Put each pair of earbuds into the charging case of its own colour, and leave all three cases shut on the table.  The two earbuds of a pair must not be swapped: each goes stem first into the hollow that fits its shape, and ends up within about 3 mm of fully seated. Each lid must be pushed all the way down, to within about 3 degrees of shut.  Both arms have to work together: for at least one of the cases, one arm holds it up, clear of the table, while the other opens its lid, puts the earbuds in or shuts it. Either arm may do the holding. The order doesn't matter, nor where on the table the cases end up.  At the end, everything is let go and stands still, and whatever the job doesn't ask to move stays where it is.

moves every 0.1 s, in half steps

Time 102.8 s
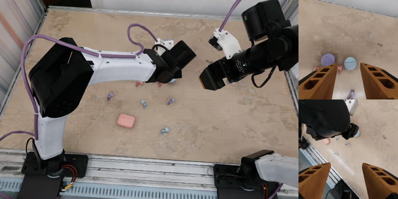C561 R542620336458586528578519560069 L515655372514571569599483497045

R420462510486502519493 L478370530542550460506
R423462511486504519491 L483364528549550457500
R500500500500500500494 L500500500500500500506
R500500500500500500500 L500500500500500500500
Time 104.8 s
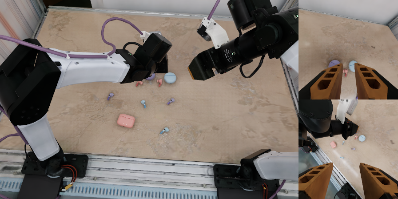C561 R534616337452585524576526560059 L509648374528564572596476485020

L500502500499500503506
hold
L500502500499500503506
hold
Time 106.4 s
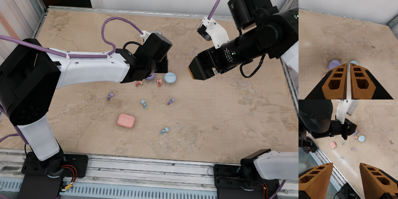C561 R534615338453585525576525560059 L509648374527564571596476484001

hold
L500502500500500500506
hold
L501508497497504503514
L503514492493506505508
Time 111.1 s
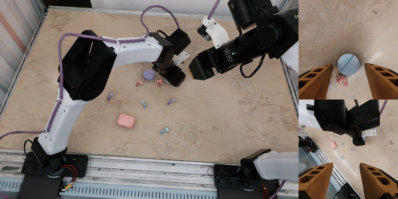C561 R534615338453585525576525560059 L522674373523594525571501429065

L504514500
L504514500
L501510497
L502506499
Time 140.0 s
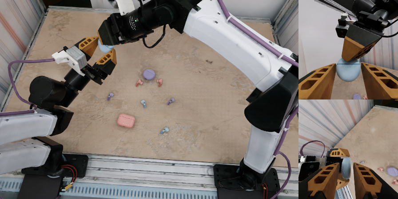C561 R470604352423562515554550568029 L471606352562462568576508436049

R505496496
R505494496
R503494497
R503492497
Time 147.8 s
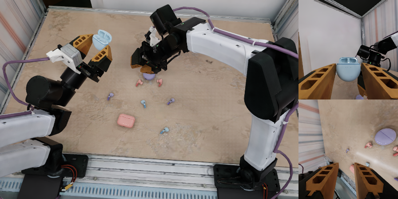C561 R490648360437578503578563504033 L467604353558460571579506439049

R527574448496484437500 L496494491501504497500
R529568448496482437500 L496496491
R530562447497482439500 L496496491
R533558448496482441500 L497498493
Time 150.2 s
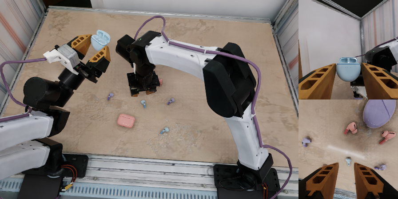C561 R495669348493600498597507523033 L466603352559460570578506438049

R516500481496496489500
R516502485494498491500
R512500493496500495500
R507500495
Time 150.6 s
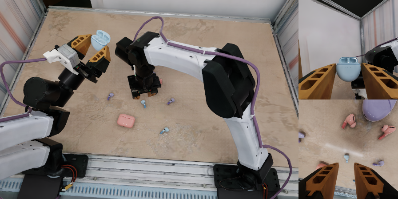C561 R497669345498600495597503524033 L466603352559460570578506438049

hold
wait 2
R496508500499500498500
R495516498499498498500
R493524499497498497500
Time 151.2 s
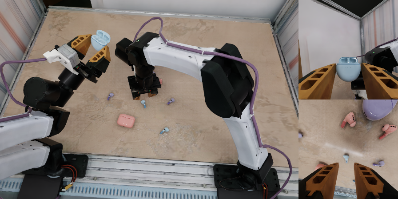C561 R497670345499600494597503524033 L466603352559460570578506438049

R492526497497496497500
R491526499497496497500
R493520499
R493512499
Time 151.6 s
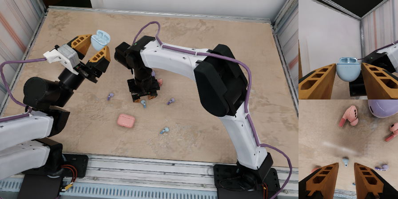C561 R497674345501600492597501525033 L466603352559460570578506438049

R493510499500498500500
R493514499499498498500
R493516499499500498495
R494516500499500498495
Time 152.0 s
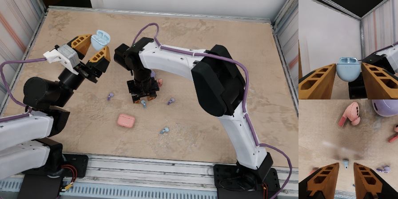C561 R497676345503600491597500526029 L466603352559460570578506438049

R496510500
R494506500
R494502500
R494502500
R494502500
R494502502
R494502502
R494502502
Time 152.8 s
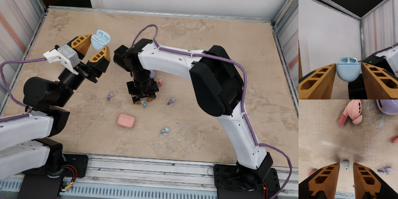C561 R496677344503600491597499526028 L466603352559460570578506438049

R495500504
R497500503
R497500503
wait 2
R498500501500500500495
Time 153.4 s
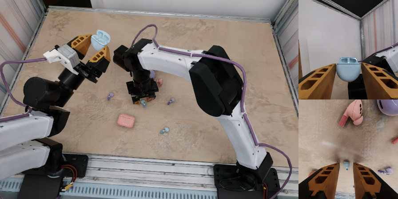C561 R496677344503600491597499526027 L466603352559460570578506438049

R498500501500500500495
R498500501500500500491
R500500500500500500491
R500500500500500500491
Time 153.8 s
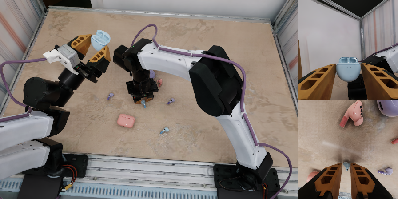C561 R496677345503600491597499526016 L466603352559460570578506438049

R500500500500500500492
R500500500500500500493
R500500500500500500495
R500500500500500500495
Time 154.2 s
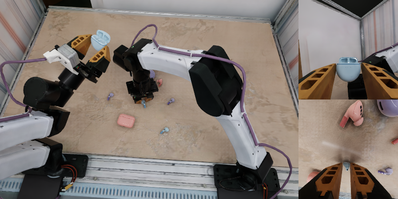C561 R496677345503600491597499526015 L466603352559460570578506438049

R500500500500500500506
hold
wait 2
R503494497497500499500
R506488493 L498500501
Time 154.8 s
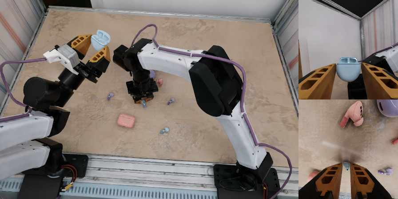C561 R496677345503600492597500526015 L466603352559460570578506438049

R503472497498500501500 L497500503499498498500
R499458498497500503500 L495502504
R493432509503500512500 L496502506498494501500
R492414518506500521500 L493504509498492501500
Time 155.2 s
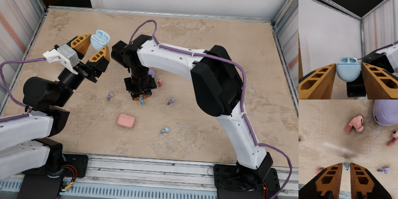C561 R494673347500600494596502526015 L466603352558460570578506438049

R498416516504500522500 L493504509498490501500
R497394520510500530500 L490508513498486501500
R500374532515500537500 L489508515499484503500
R500370539518500540500 L487510516497482503500
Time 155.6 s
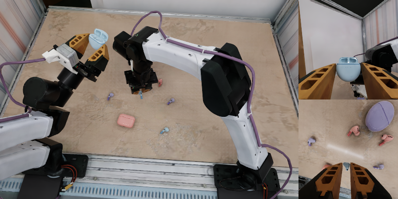C561 R493664350491600499596509526015 L464603353556459572581506442049

R500372539521498541500 L490512517498482505500
R501382536521496541500 L490512517498482505500
R503394529520494539500 L491512514498482505500
R501390530523492540500 L491514516496482506500
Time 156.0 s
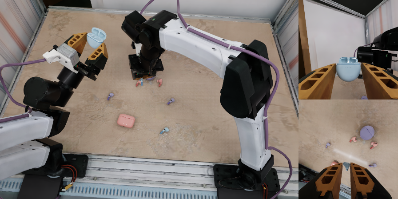C561 R494650355477597507594520526015 L463603354552460576584508447049

R500382532527492541500 L491516516496482506500
R497380531529492540500 L491514514496482506500
R497376529531492539500 L491514514499482507500
R498372527533492539500 L493514514499482507500
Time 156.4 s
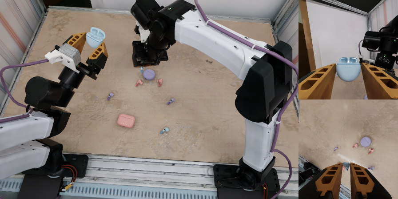C561 R493638359464592518591530530015 L462604355548461579587510452049

R497380525534492536500 L493514514499482507500
R494376524536492537500 L497516514497482508500
R490372523539492538500 L497518514497482508500
R489376522538492536500 L497520514495484509500
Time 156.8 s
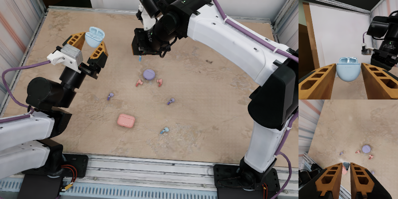C561 R492626362454584529586536536015 L462604356544461581590513458049

R482370520542492535500 L498522516495482509500
R478366520545494536500 L500522515496482510500
R474372517544494534500 L503524514496484510500
R463368510545494536500 L503522514497484510500
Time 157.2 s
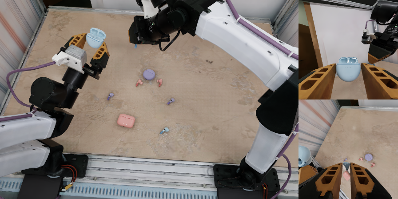C561 R489615366445574539582540541015 L462606357541463584591516462049

R453366501546494535500 L507522512498484512500
R447368496544494534500 L510516509500486511500
R439370488542496535500 L512510504502488510500
R438370484538498536500 L513508501504488509500
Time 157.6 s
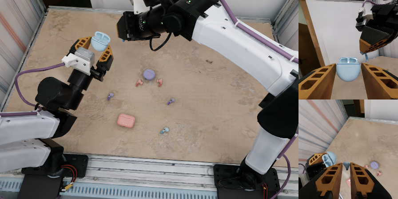C561 R480607364438564545577540549015 L465611358540468586591521465049

R447376487536498535500 L512506502504490509500
R452392489529500534500 L510504503505490507500
R458410491523500530500 L507498501506492504500
R466434496518500523500 L506496500505494502500
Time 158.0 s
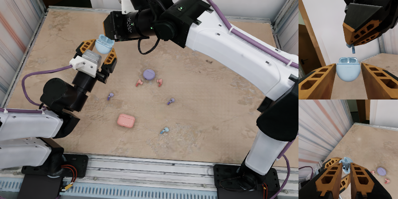C561 R472602360433557548573541554015 L467613358540471587591525467049

R471450499514500518500 L502492499505494502500
R481460506511500517500 L500488500506494500500
R484468509508502514500 L500490500506496498500
R484476509507500512500 L500488500506496498500
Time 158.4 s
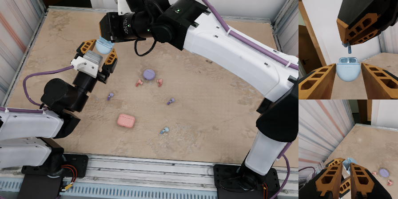C561 R471602360432556548573542555015 L467613358539470587591527468049

R484482509507500512500 L502490499
R483478507507500512500 L500492500
R483478507507500512500 L501492502
R483484507506500510500 L499494503
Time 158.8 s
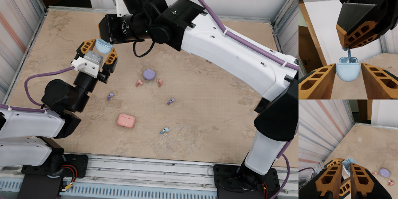C561 R470604360432557547573542554015 L467613357538469587591527470049

R485484506506500510500 L501494502
R486482508506500510500 L503494501
R488478507507500512500 L503496501
R488476507507500512500 L503496501
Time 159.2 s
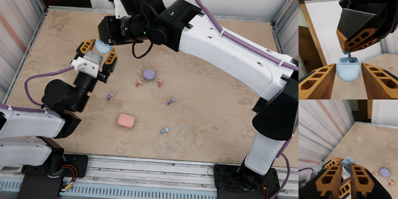C561 R469605360433557547573541554015 L467612357538469587592527470049

R490474506507500512500 L503496501
R490476506507500512500
R490474506507500512500
R490476506507500512500
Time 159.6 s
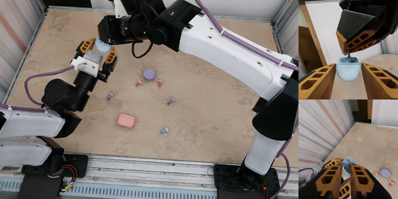C561 R469604360432556547573542554015 L467612358537468587592526470049

R491478506506500510500
R493482503506500509500
R496488501504500505500
R499490498
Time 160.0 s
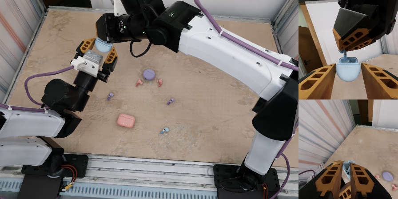C561 R468603361431553549571543555015 L467612358537468587592526470049

R501492497
R503494497
R504494499
R504494499
R504494499
R504494499
R504494499
R504494499
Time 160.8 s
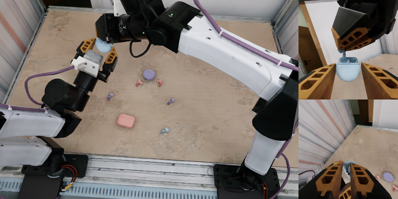C561 R467603361430553549571543555015 L467612358538468587592526470049

R504494499
R504494499
R504494499
R504494499
R503496501498500501500
R503500503496502501500
R504500505
R502502506496504501500
R502502506
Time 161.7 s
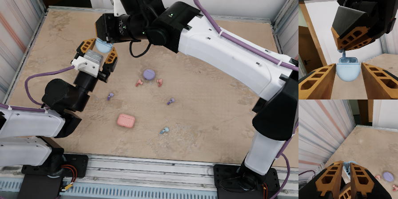C561 R467603361430553549571544555015 L467612358538469587592527470049

R503504507
R501506504
R498508501496502500500
R496512500
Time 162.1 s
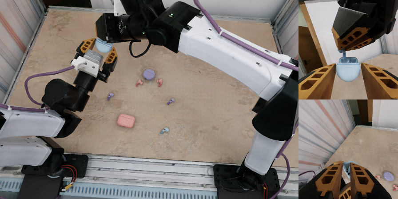C561 R468603361431553549572544554015 L467612358538469587592526470049

R492514497496500500500
R492516497
R492518497
R493518499495500498500
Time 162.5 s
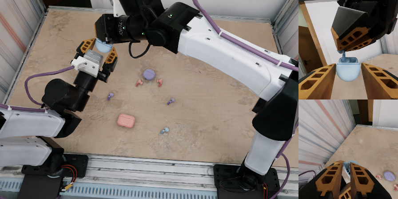C561 R467603360430553549571544554015 L467612358538469587592526470049

R494518500
R494516500
R494516500
R494516500
R494516500
R494516500
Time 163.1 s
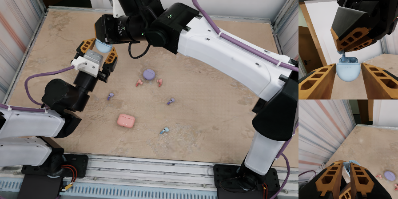C561 R467603360430553548571545554015 L467612358538468587592526470049

R494516502
R494516502
R497514503
R497514503
R497514503
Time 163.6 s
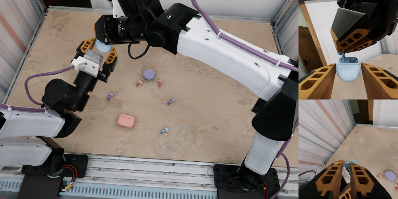C561 R467604360431554548572545553015 L467612358538469587592526470049

R496510501
R498506501
hold
R498504501
hold
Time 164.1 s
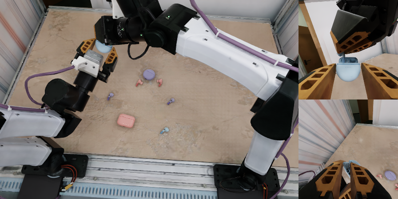C561 R467605360431554548572545553015 L467612358538469587592527470049

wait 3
L499496498
R503500503 L499496498
R506500509498502501500 L499496498
R507502508
R507504508
R506504504
R506506500
R506506498497500499500
R507506497
R510506498
R510506498
R509508496
R507508497
R507512495
R504514494495500498500
R503518492
R501520491495498498500
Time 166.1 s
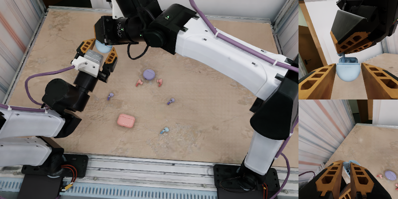C561 R466605360431554548572545552014 L467612358537469588592527470049

R501522493494498496500
R501524491494498496500
R501524493496498495500
R501524493496498495500
R501524493496498495500
R501526493494498496500
R501526491493498494500
R501526493493498494500
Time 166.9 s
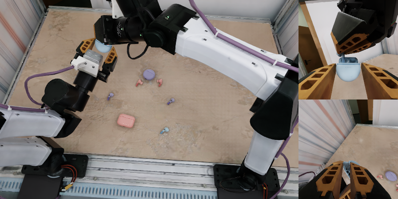C561 R466605361431553548572546553014 L467612358537468587592526471049

R503528490493498494500
R503526490493498494500
R503524492493500494500
R503520490493498494506
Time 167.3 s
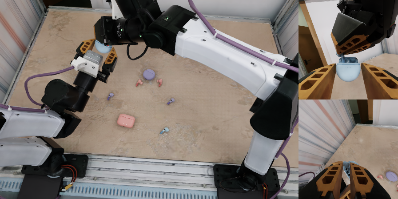C561 R466605361431553549572546552013 L467612358537469587592526470049

R503520490495498493500
R503520492495498493500
R503518492496498495500
R503516492496498495500
R501516493496498495500
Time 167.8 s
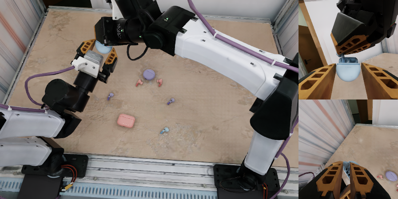C561 R466606361431553549572546552013 L467613358537470588592527470049

R501512491496498495500 L500494500
R501512491496498495500 L500494500
R501512493 L500494500
R501510493 L500494500
R501510493 L500494500
R501510493 L500494500
R501510493 L500494500
R501510491 L500494500
R501510491 L500494500
R501510493 L500494500
R503506497 L500494500
R506502500499500498500 L500494500
R508498503 L500494500
R509494505 L500494500
R509492505501500497500 L500494500
R509488507 L500494500
R505482507504498500500
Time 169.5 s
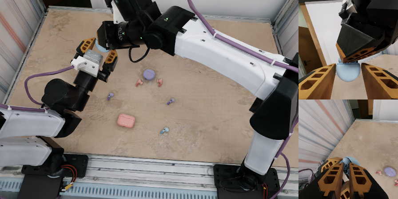C561 R467609359432558545573545551010 L467611358538468587592526470049

R502462521512502508506 L496508501
R501460523514504507500 L496508501
R501458523514504507500 L496508501
R501458523514504507500 L498508501
R501458523514504507500 L498508501
R501458523514504507500 L498508501
R501458523514504507500 L498508501
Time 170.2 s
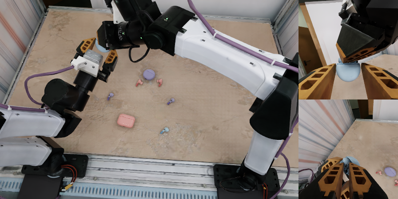C561 R467609359432558545573545551009 L467611357538468587592526470049

R503460523514504507500 L498508501
R502464521512504508500 L498508501
R501464519512502508500 L499508503
R500466515510502509500 L499508503
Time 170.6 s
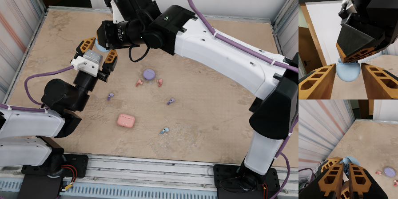C561 R467609359432558545573544553009 L467611357538467587592526470049

R500466515510502509500 L499510503
R500470515509504507500 L501510502
R500470515507504508500 L501512502
R500472515507504508500 L501512502
